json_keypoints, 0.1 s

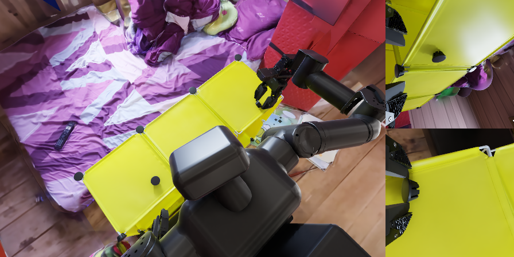R 205 -496 16, -1 40 -92, 94 -32 -15, 40. L 129 175 61, 70 -61 -37, -1 -53 85, 55. Camera 27 103 963, 29 -26 -92, -67 -75 0
{"right": {"points": [206.3, -543.7, 126.3, 176.6, -486.7, 20.6, 232.5, -505.5, 11.6]}, "left": {"points": [44.9, 247.9, 105.4, 128.7, 155.0, 93.0, 129.7, 194.8, 29.2]}}

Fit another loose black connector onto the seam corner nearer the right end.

{"right": {"points": [203.1, -543.4, 144.4, 181.9, -485.7, 39.0, 223.8, -500.8, 31.9]}, "left": {"points": [45.0, 248.0, 105.4, 128.7, 154.8, 93.2, 129.7, 195.0, 28.9]}}
